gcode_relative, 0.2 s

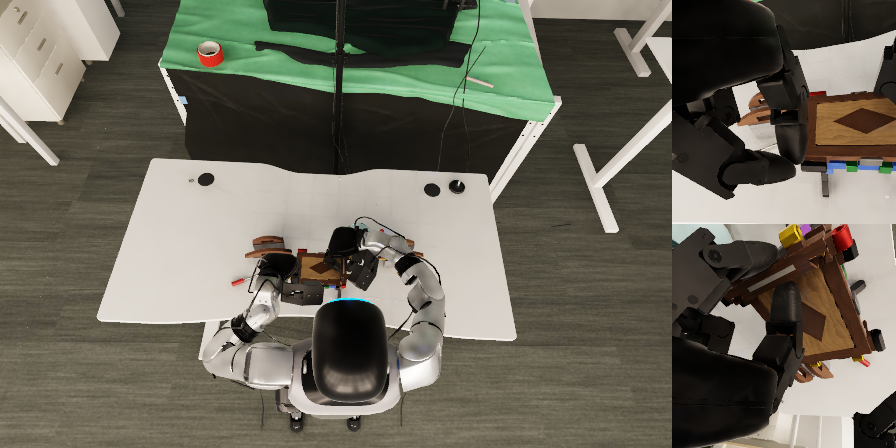R 296 -5 140, -13 1 -99, 6 100 0, 17, tips 3 66 131, 4 89 122, -44 44 62. L 228 123 175, -12 -4 -99, -93 35 10, 0, tips 19 -79 125, 19 -80 127, -33 -36 59. Camera -133 37 1129, 50 -3 -87, -1 -100 2

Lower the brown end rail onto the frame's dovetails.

T1 G91 G1 X0.3 Y0.3 Z-2.3 A0.0 B0.0 C0.0 S0.0
